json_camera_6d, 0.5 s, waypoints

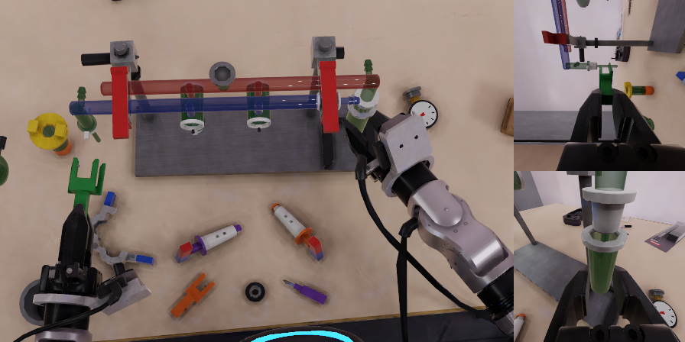R 127 -65 874, -52 -71 48, 84 -51 15, 27. L -204 51 802, 5 -95 30, 0 30 95, 13. Camera 927, 0 -28 -96
{"right": {"position": [0.127, -0.065, 0.874], "rotation": [-0.137, -0.482, -0.865, 0.845, -0.513, 0.152], "gripper": 0.027}, "left": {"position": [-0.204, 0.051, 0.802], "rotation": [0.999, 0.049, -0.019, 0.004, 0.300, 0.954], "gripper": 0.013}}

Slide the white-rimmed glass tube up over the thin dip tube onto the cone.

{"right": {"position": [0.127, -0.071, 0.855], "rotation": [-0.127, -0.479, -0.869, 0.850, -0.504, 0.154], "gripper": 0.000}, "left": {"position": [-0.205, 0.050, 0.801], "rotation": [0.999, 0.050, -0.020, 0.005, 0.291, 0.957], "gripper": 0.000}}
